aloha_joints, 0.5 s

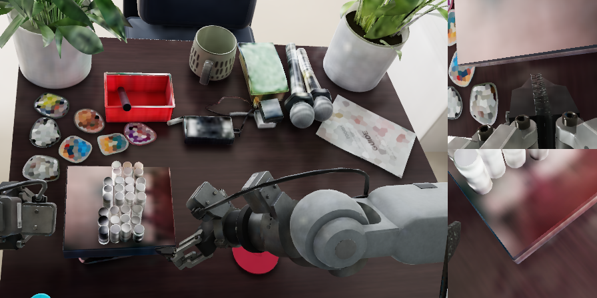R joints 10 54 -64 126 103 -33 48, 378 107 103, 40 51 -76, 79 -62 0, 100. L joints 115 -12 -72 -120 -9 6 48, 407 305 113, 47 -37 -80, -86 -1 -50, 0. Camera 4 217 853, 56 -23 -79, -13 -97 19
[2.003, -0.213, -1.259, -2.093, -0.158, 0.099, 0.842, 0.00, 0.171, 0.938, -1.114, 2.196, 1.791, -0.570, 0.837, 1.00]

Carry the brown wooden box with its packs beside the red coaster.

[2.021, -0.143, -1.176, -2.065, -0.172, 0.095, 0.732, 0.00, 0.242, 1.000, -1.250, 2.124, 1.778, -0.461, 0.787, 1.00]
